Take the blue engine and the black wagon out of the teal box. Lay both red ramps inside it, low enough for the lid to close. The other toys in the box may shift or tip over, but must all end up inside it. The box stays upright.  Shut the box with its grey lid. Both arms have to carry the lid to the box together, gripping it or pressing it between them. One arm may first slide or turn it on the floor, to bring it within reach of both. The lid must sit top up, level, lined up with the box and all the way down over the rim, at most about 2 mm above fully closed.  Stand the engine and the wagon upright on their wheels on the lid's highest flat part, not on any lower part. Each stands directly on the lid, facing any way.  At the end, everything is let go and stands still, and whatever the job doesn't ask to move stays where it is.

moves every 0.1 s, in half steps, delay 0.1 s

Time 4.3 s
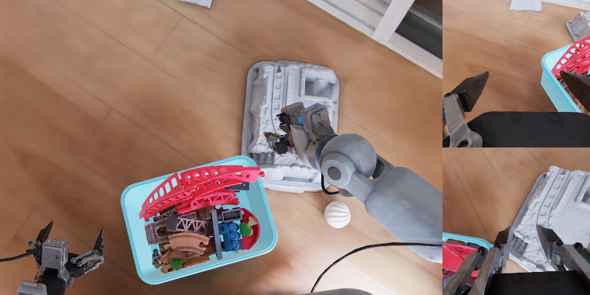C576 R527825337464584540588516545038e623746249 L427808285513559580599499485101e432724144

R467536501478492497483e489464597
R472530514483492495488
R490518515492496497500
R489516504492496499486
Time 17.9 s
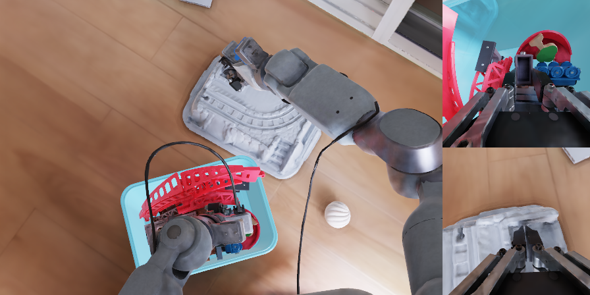C576 R501851380458585532561500579004e577731299 L506843292528592529516525405023e438762194

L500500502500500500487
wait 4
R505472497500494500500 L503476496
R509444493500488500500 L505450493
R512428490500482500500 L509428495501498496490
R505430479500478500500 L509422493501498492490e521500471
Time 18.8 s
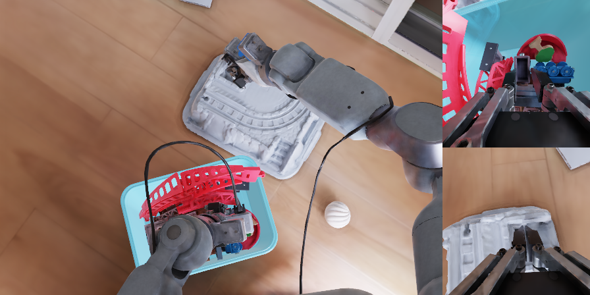C576 R503844379457585530557500582004e583727301 L507837292528592528517524404018e438762193

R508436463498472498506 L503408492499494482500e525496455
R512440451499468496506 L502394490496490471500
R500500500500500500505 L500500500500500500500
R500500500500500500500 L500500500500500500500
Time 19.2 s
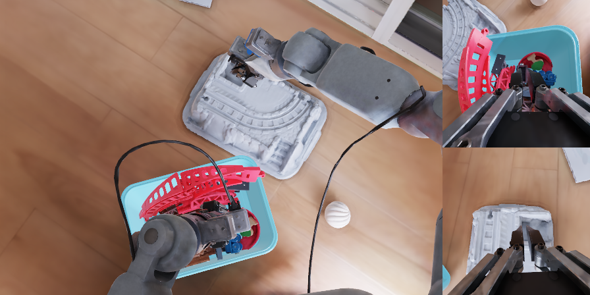C576 R505833375454586523543499590008e593717303 L507822291537589528523521405009e440761188

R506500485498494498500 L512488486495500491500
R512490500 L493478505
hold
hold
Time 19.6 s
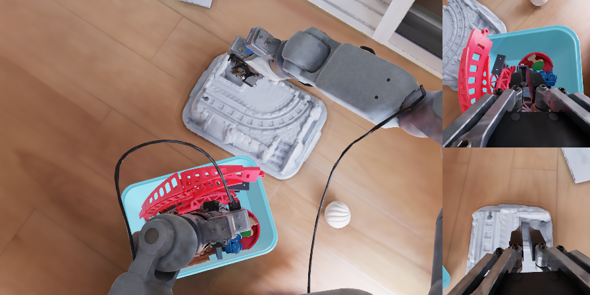C576 R505833374455586522542499591009e593717303 L508821290539588527523519405009e440761188

hold
hold
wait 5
L493524503501500506511
L485550504502502512511
